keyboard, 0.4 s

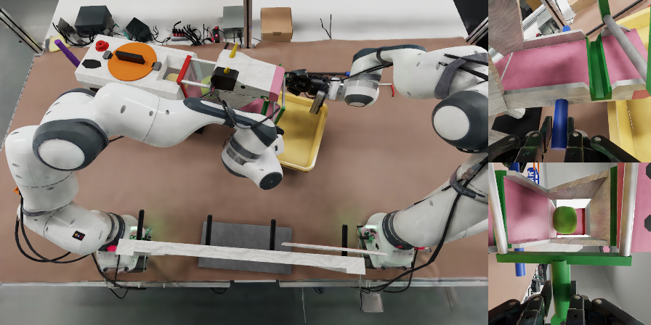R 128 770 632, -97 -2 23, 2 -100 -1, 21. L -6 850 469, -19 58 79, 83 52 -18, 18. Camera 1040, -2 94 35, 100 2 0

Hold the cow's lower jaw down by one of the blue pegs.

R> a4 f1 j1 x21 L> x18
